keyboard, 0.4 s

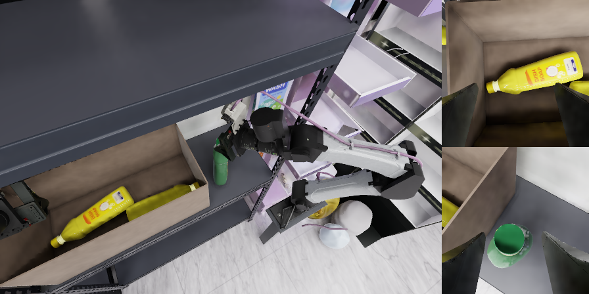R 4 531 371, -79 37 48, 51 -3 86, 64. L -484 511 151, -36 58 73, 90 1 43, 87. Camera 800, 0 84 55, 100 0 0

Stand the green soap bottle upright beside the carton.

R> a1 f3 l1
